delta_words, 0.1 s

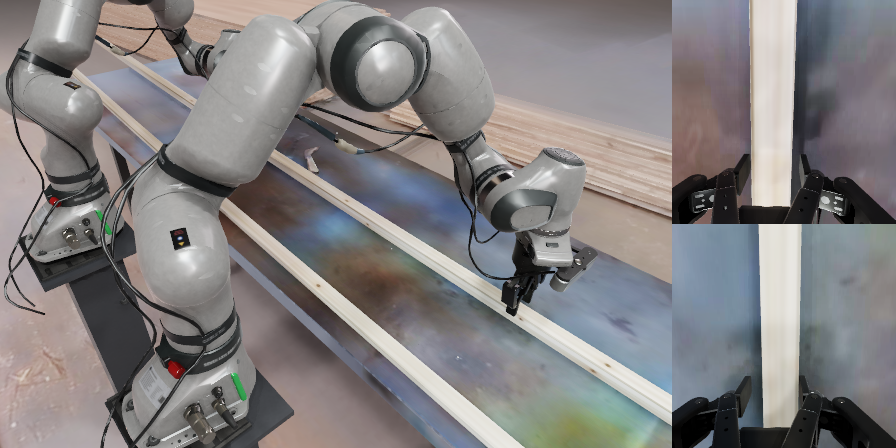R 383 724 712, 1 100 0, -76 1 -65, 54. L -318 726 1533, 0 100 1, 76 0 65, 56. Camera 756, 0 59 81, 100 0 0

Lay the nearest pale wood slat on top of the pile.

R left 6 up 6 near 4 tipleft 1 open 20 L left 3 up 7 near 3 tipnear 1 cw 1 open 19
